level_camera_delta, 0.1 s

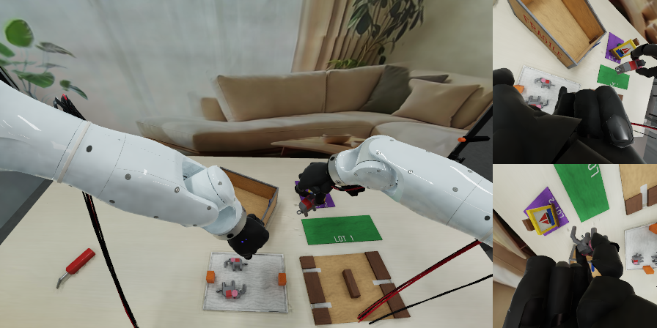R 192 543 404, -5 95 -30, 41 -25 -88, 24, tips -5 -136 191, -4 -167 189, -20 -127 109, -5 -129 101, 11 -125 93. L -27 532 297, -33 80 50, 89 44 -11, 73, tips -49 89 193, -44 174 193, -33 122 110, -15 126 104, -3 128 97. Camera 704, -1 70 72, 100 1 0

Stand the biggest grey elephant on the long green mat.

R523509498502506503485t500500500i500500500m500500500r500500500l500500500 L496508496494494496503t500500500m500500500
